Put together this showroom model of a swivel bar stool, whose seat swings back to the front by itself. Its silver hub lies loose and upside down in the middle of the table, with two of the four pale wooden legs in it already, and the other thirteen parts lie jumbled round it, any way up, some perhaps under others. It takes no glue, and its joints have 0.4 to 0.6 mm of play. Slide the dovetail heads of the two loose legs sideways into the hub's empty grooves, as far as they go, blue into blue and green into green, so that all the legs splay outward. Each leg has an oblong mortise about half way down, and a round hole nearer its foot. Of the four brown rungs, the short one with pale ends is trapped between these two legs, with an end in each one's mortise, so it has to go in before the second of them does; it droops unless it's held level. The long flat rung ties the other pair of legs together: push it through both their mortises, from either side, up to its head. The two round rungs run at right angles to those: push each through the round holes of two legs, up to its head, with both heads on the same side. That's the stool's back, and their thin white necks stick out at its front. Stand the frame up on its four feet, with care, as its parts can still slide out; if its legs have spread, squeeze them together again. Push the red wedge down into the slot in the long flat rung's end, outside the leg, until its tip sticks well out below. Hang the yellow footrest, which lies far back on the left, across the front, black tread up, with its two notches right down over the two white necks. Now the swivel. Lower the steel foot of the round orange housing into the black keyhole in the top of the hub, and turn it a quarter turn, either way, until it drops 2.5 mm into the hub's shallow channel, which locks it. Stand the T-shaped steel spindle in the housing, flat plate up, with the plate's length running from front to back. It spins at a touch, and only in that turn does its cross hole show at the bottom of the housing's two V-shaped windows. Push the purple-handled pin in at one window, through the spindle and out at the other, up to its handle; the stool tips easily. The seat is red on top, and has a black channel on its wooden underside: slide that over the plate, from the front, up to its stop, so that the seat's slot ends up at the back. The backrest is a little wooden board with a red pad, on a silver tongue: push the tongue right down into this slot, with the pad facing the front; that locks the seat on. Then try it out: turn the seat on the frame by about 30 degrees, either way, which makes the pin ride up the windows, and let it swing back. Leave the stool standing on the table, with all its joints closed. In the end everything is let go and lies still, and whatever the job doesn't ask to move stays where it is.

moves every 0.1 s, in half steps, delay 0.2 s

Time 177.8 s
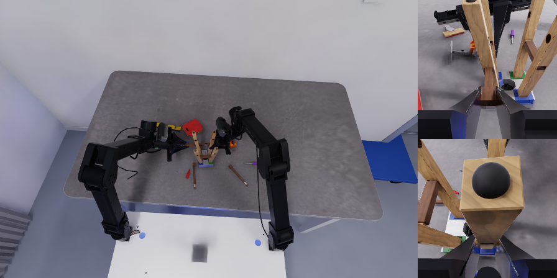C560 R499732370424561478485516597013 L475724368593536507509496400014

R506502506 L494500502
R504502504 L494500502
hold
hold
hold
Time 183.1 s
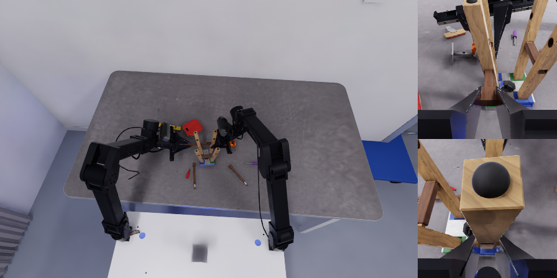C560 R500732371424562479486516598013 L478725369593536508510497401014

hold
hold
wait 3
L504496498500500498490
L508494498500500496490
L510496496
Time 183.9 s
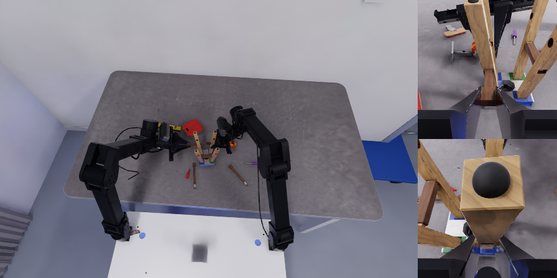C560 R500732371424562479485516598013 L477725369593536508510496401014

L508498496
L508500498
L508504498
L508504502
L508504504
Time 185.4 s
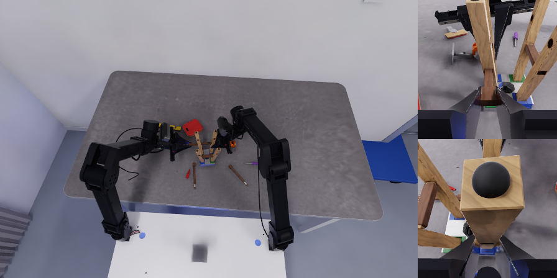C560 R501732371424562479486516598013 L478725369593535509512496401014

L510498502
L510498502
L510498502
L510498502
L510498502
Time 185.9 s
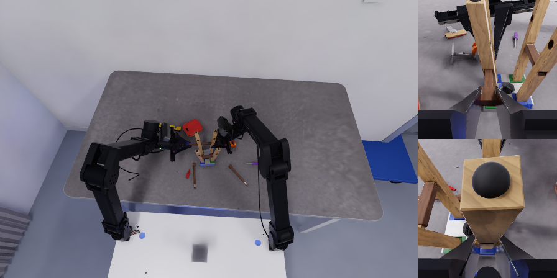C560 R501732371424562479486516598013 L478725369593535509512495401014

L508498502
L504498500
hold
hold
hold
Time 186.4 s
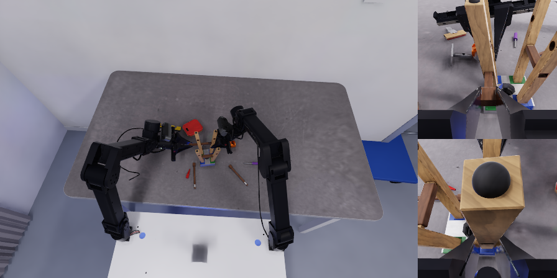C560 R501732371424562479486516598013 L479725369593535509511496401014

R500500498500498500521 L502498500502500500514
R500500498500498500521 L500498500502500500509
R500500500500500500516 L498502500500498502506
R506502508 L492512496494496504500
R506500508 L492512498494496504500
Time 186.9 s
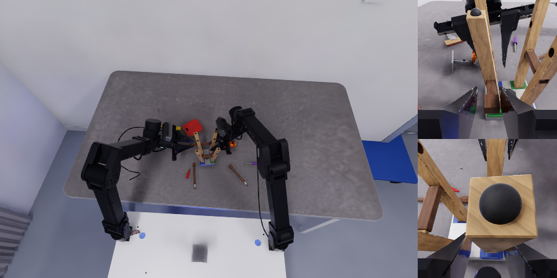C560 R499732370425562477484516597032 L481723370594533508509499400023

R506500506 L494510500496496504500
R502502502 L498506500
hold
hold
hold
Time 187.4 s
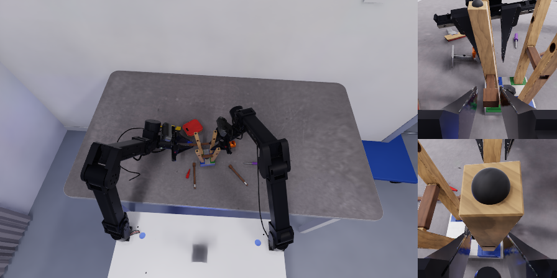C560 R500732371425562479485516598032 L480724369593535509511497401023

hold
R510492504 L482494499
R522486505 L466488498
R528480507 L458488492500502498488
R528478507502500502500 L459490486500504498488
R528482503506500502500 L467492473500504498482
R530484501510502504500 L468496465500502498488
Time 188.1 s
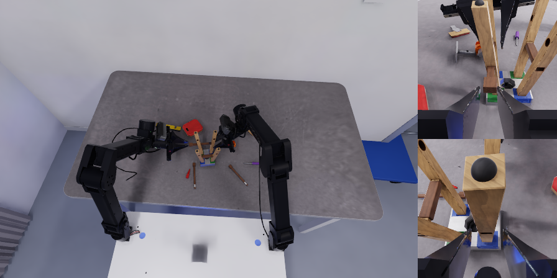C560 R504730372424562479486516598032 L473723369593536510513495401015

R532486495516502505500 L472500461500502500500
R532490493522504505500 L472502461502502504500
R523496483516502503500 L492506490504502506500
R513496481506500502500 L509510518504502508500
R507496480 L517512529504500510500
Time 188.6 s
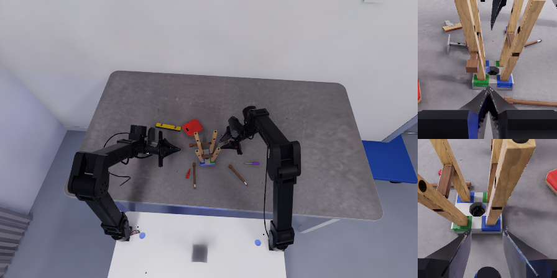C560 R512728370422561487488505599032 L466723362592537510512495401000

R505496480498498500500 L515512525502500508500
R503494488 L507508516
R499494486496498498500 L508506510
R497492484494498498500 L512504507
R499492482492498496500 L514504507
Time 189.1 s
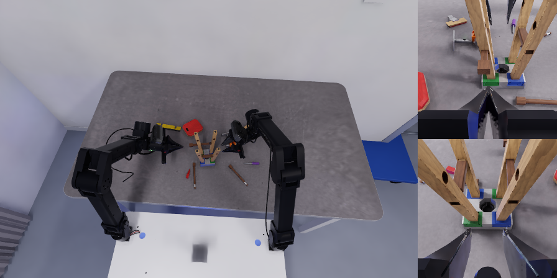C560 R513728367422561486487507599032 L469724366590542511512499401000

R497492482490498496500 L514502509
R497492482490498496500 L514502509500500502500
R497496482490498496500 L514502509
R499498488494498496500 L508504508
R500500494 L504504504
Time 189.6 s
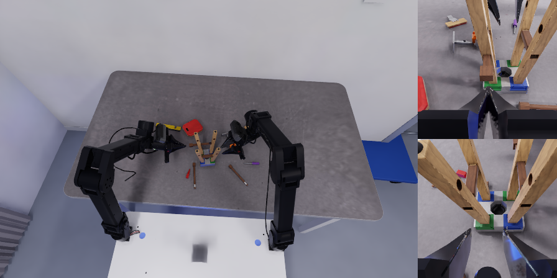C560 R513727363423561480486514598032 L473725368590543510512499401000

L502502504
hold
hold
hold
hold
hold
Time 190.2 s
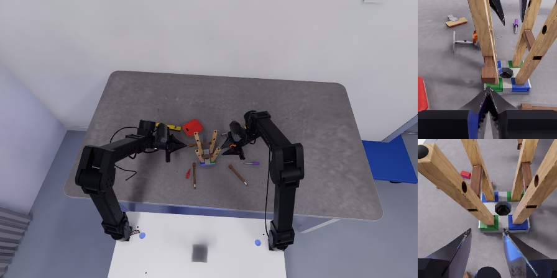C560 R513727362424561479485516598032 L473725368590543510512498401000

hold
hold
L506500500506500502500
L512500501512500501500
L516500501508498502500
L516496503
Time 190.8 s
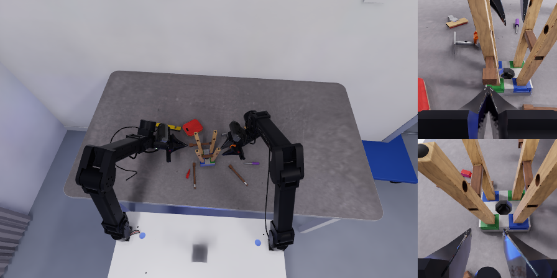C560 R513727362424562479485516598032 L474725368590543511512501401000

L514496503
L514496501
L508498502
L510498504
L512498503
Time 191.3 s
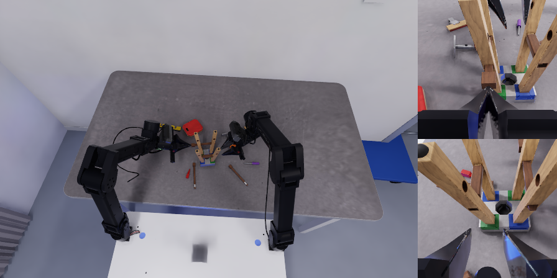C560 R513727362424562479485516598032 L478725369589543512512503401000

L510500502
L510500504
L510500504
L510500502
L504500502
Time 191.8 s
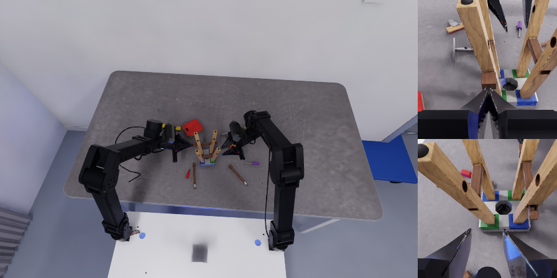C560 R513727362424562479485516598032 L480725369589543513513503401000

hold
hold
hold
R511498483500512490491 L484496497
R521498469501522480491 L468494491
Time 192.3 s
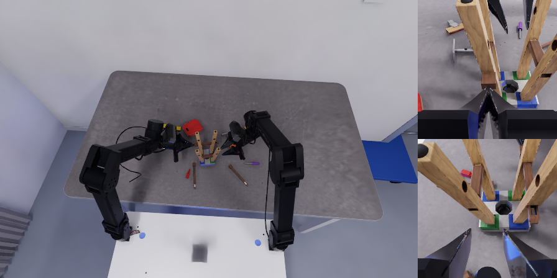C560 R513727362424562479485516598032 L481725369589543513513503401000

R525498467503530476493 L467484475500500500514
R527504471503534478500 L474478465502502500514
R529508473503536480500 L484474459502504500510
R529508475505538484500 L482476459502502502500
R527508477507540486500 L482474451502502502515
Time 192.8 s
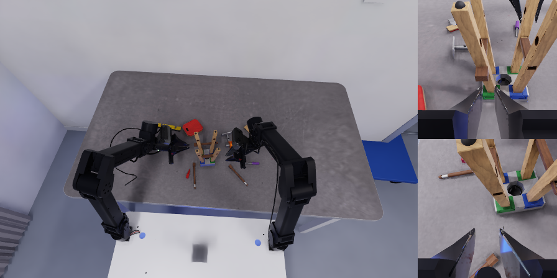C560 R519727352433574495509516598024 L475722365589544514514504401013

R527510481507540488500 L481474443502502502515
R525510485508538492500 L481476435500502504508
R525510487508536496500 L481480429500502506500
R518506493508528498500 L485486443
R518506493508528498500 L493488440500502506500
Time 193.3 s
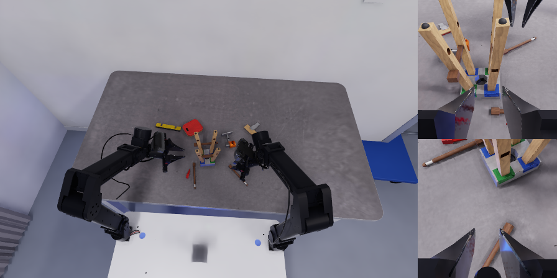C560 R526729344443580516539510592024 L471715351588546513512505401028

R522508491510530500500 L499488432500504508500
R518506493510526500500 L503488440500504508500
R518506495510528502500 L522486451500504510500
R520508493510530504500 L540482454501504512500
R518506497510526504500 L536482464500502510500
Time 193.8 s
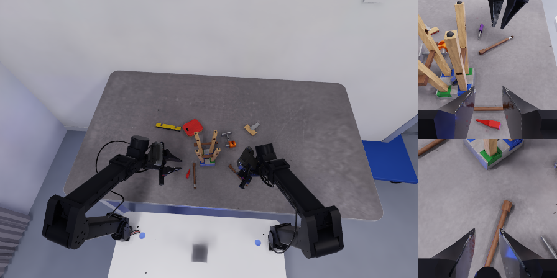C560 R530732341448580529555505583024 L472712339586550511509507401028

R516508501512526503500 L541478478502500508500
R516508499512528505500 L547474484502500508500
R516508499510526506500 L547472486
R508500508508516504500 L524486493
R503504514508510504500 L518488493
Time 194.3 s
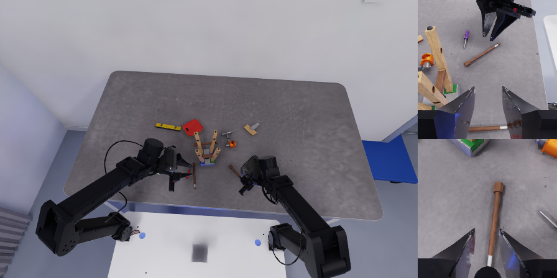C560 R534735337454578544571502570024 L483707331583555509504510401028

R499508514508508504500 L522484493502498502500
R497508514508508502500 L524482491
R497504516508506502500 L516488493
R499502514508506502500 L512490495
R499502512506506502500 L512490495
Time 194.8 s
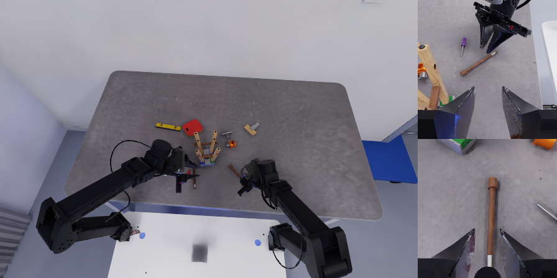C560 R535738338457576549576502565024 L489704328582557509504511401028

R499502512506506502500 L512488495
R499502512506504502500 L512488497502500500500
R499502512506504502500 L510488498
R501498512506504502500 L506494498
R500494510506504502500 L502496500
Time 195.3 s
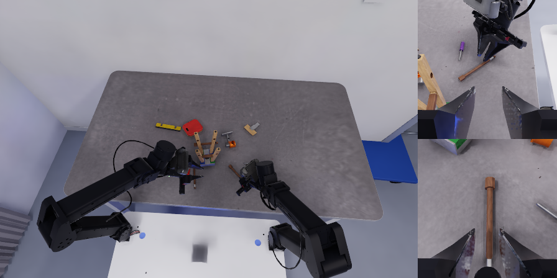C560 R534740338458575550578502563024 L492702327581557510504511401028

R500494508506502502500
R500494508 L498496502
R500494508 L498496500
R500494506 L498496500
R500498504
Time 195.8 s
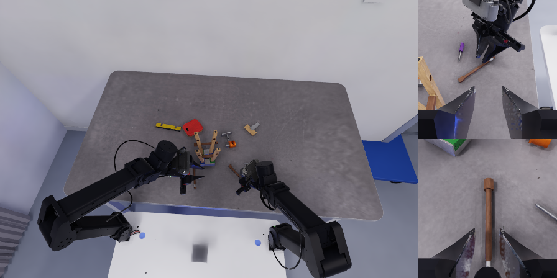C560 R534740339458574552578502562024 L493702327581557509504511401028

hold
hold
hold
hold
R494510508500500498500
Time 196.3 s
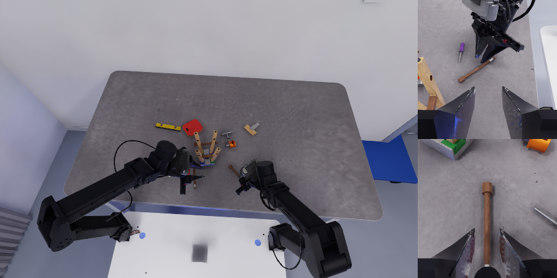C560 R534740340457573553578501562024 L493702327581557510504511401028

R489518515502500496500
R487518517
R489512515
R492510510504502498500
R494510508
R494510510
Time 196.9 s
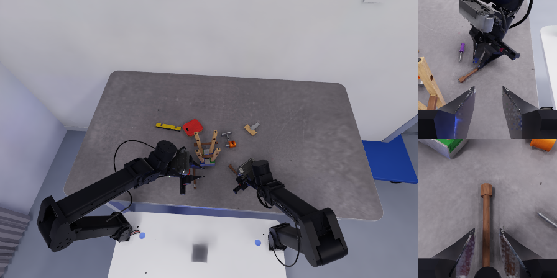C560 R532744342459574554579498562024 L493702327581557510504511401028

R492510510
R492510510
R494504508
R496498506500500502476
R496498504500500502476
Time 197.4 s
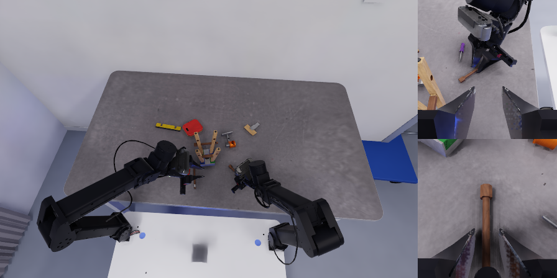C560 R531747344460574554579498561024 L493702327581557510504511401028

R498498502500498502490
R498498500500498502494
R496498498500498500494
R498500500500498500494
hold
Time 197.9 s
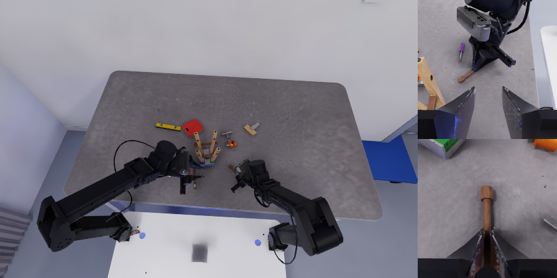C560 R531747344460574554579498562007 L493702327581557510504511401028

hold
hold
hold
R498476498500496500494 L506520500502496504500
R498452496500492498494 L512542499502490506500
R490456490498480496494 L514556497502486508500
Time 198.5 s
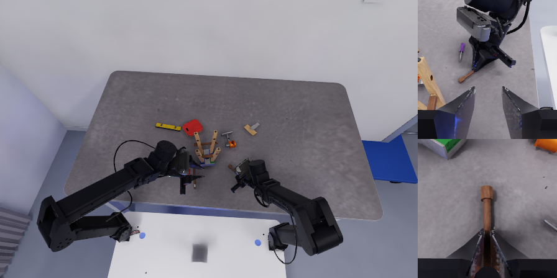C560 R530746344459574554578498563007 L493702327581557510505511401028

R485480481496468492494 L514556499502486506500
R483492475496462490494 L516548501504486504500
R483492477498460492494 L516544501504488504500
R483492477500458494494 L520534503504492502500
R481490477500458496494 L524528507
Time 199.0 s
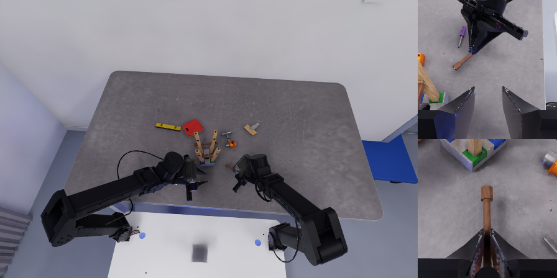C560 R527737342451576543561495579007 L496715326576562520514514402028

R479488475500458498494 L518516505
R481488475502458500494 L508506502
R481488475502458504494
R481484475502458504494
R481480475504458506494
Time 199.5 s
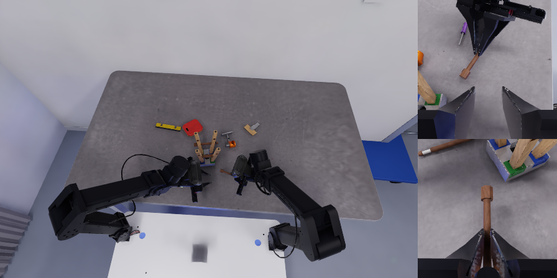C560 R523734338440576526533493594007 L499718327575562522515515402028

R481480473504460508494
R483480473504462510494
R485480477504468510494
R487482479502474508494
R489486482502478508494
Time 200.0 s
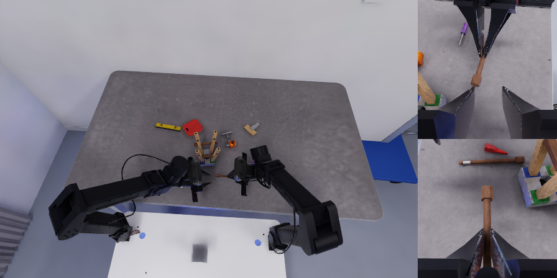C560 R518729334431571511504489599007 L499718327576562522515516402028

R491486484502482508494
R493486484500484508494
R491486486500484508494
R491488484500484508494
R495492488498490506494
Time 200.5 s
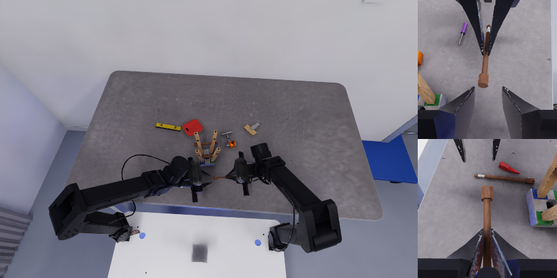C560 R516726333426567504491485598007 L499718327576562522515516402028

R498496490498496502494
R500500492
R500500494
R500502494
R500502494
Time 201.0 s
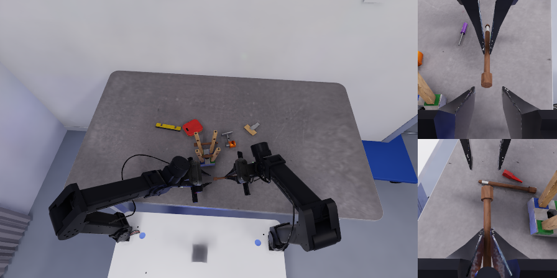C560 R516725332425566502487483598007 L499718327576562522515516402028

R500502494
R500500496
hold
hold
hold
hold
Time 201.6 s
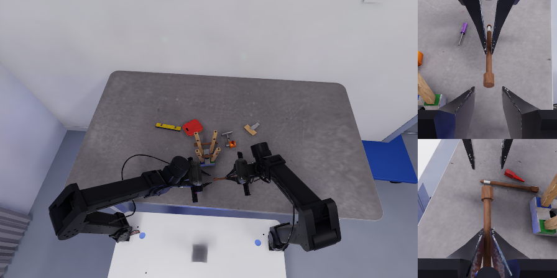C560 R516725331425566501487484598007 L499718327576562522515516402028

L508508504
L514514505
L516512505500500498500
L516504507
L510500506
L510500504
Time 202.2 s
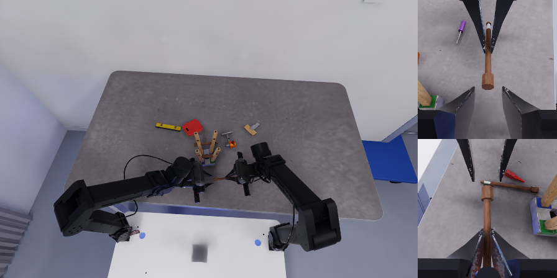C560 R516725331425566501487484598007 L501722327575562521515515402028

L514502503
L514504505
L512502505
L508498506502500498472
L506496504502500498472
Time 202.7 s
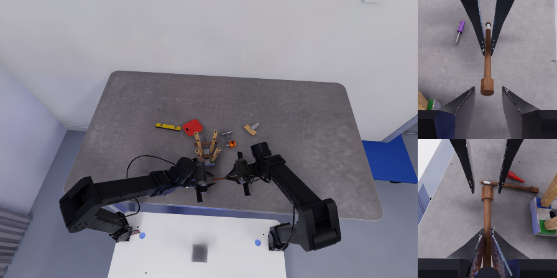C560 R516725331425566501487484598007 L504723328576562521515515402028

L504494502502500498486
L504494502502500498489
L504494502502500498489
L504494502500500498489
L504494502
L504496502
L502496502
L502496502
L502496502
L502496500
L502496500
L502496500
L502496500
L502496500
L502496500
hold
L502496500
R500502498498500502514
R500500498498500502512
R500502498498500500508
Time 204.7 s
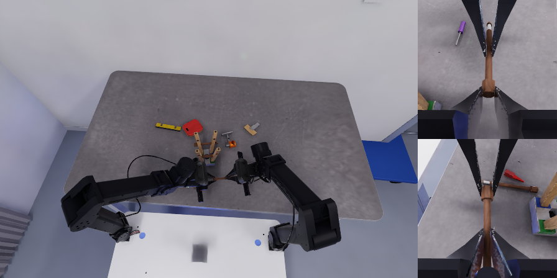C560 R516725332425566501488484598008 L504723328576562522516515402012

R504504500 L490516496500500506490
R504504500 L488518497498500508490
R504504502 L492514498500498506490
R504504502 L494508500
L498504500
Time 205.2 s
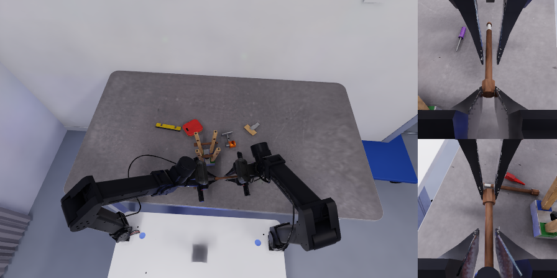C560 R515725331424565500487485598016 L505722328577560521516514402012

hold
hold
hold
R510490500 L489494488494496502490
R522482499 L479488479488490507490
R529468511504498502500 L476492463481480513490
